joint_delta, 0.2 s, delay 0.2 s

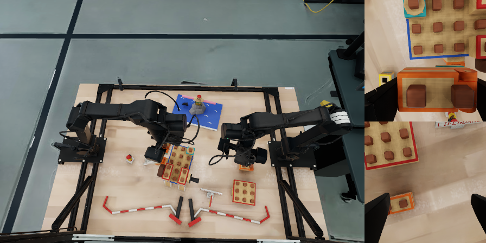R joints 2 80 61 -64 -20 -70, -64 -206 144, -35 10 -93, 30 95 -1, 79. L joints -2 106 110 -84 3 14, -29 85 228, -6 -17 -98, -95 31 1, 63. Camera -307 13 1034, 42 1 -91, 2 -100 0

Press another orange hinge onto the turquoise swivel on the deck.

R442486456490476395501 L516517525507501503459
